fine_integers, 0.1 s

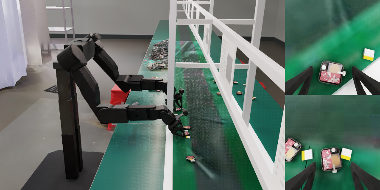R 633 -255 14, 67 7 -74, 8 -100 -2, 63. L 609 105 13, 47 -33 -82, -57 -82 1, 71. Camera 561 -1765 785, -10 93 -34, 99 10 0
63312,-25478,1408,-28883,-1058,-11119,6290,60888,10470,1313,26999,-8480,8482,7113

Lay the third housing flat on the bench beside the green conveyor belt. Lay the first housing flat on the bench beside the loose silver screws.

63708,-25281,1118,-28942,-1135,-11097,6275,61060,10331,894,27003,-8473,8449,7244
